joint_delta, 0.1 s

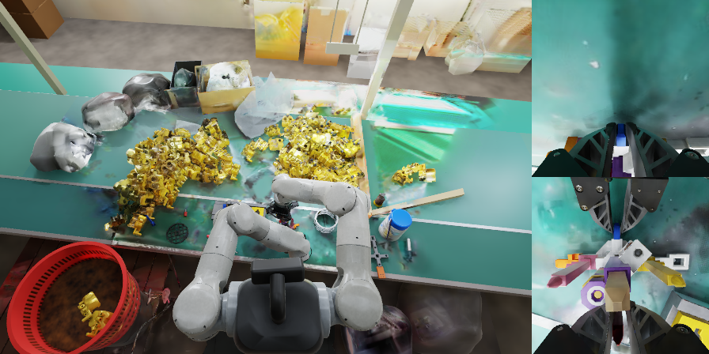R joints 11 -81 -50 -72 -12 -41 33, 456 -63 86, -3 0 -100, -21 98 1, 10. L joints 4 -104 47 -83 9 35 -52, 377 -81 19, 48 10 -87, -20 98 0, 10. Camera -119 31 1310, 54 -2 -84, -5 -100 -1

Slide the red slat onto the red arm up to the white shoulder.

R500501501500501507501513 L504503498499511504494509
